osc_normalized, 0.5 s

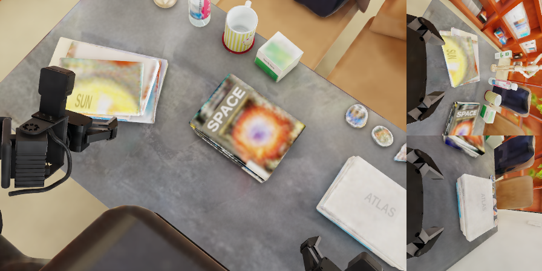R 303 -236 77, 68 -10 -73, -12 -99 3, 107. L 211 351 174, 59 22 -78, 35 -94 0, 107. Camera 161 18 907, 20 16 -97, 62 -79 0

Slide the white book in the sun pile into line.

[0.000, 0.000, 0.000, 0.000, 0.000, 0.000, -1.00, 0.167, 0.018, -0.007, 0.087, 0.118, 0.076, -1.00]
